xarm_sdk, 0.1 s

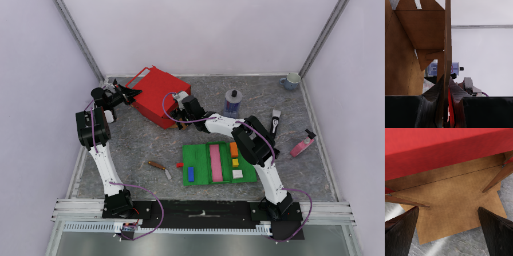R 439 80 47, 64 49 -60, 63 -78 3, 85. L 539 301 125, 66 -75 -1, -1 -2 100, 2. Camera -153 -5 970, 50 4 -87, 2 -100 -4
right.set_servo_cartesian([439.4, 80.5, 47.3, 176.8, -53.3, 41.6])
right.set_gripper_position(841)
left.set_servo_cartesian([539.1, 300.8, 124.8, 90.5, -1.2, 41.6])
left.set_gripper_position(24)

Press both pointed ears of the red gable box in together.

right.set_servo_cartesian([450.3, 77.6, 45.8, 177.6, -53.7, 39.4])
right.set_gripper_position(848)
left.set_servo_cartesian([539.1, 300.8, 124.9, 90.5, -1.2, 41.7])
left.set_gripper_position(0)
